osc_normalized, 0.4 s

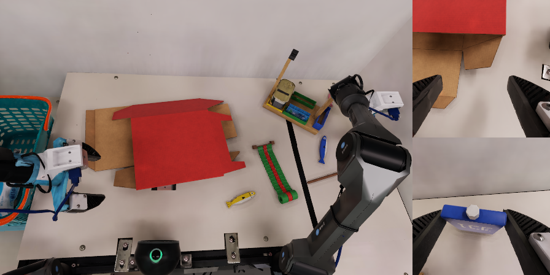R 370 -608 94, -5 -75 -66, -100 7 -1, 83. L 221 200 89, 16 -59 -79, -98 -19 -5, 92. Camera 2 -1 711, 47 -12 -88, -5 -99 10

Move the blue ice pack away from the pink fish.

[0.000, 0.000, -0.042, 0.000, 0.000, 0.000, 0.09, 0.000, 0.000, 0.000, 0.000, 0.000, 0.000, -1.00]
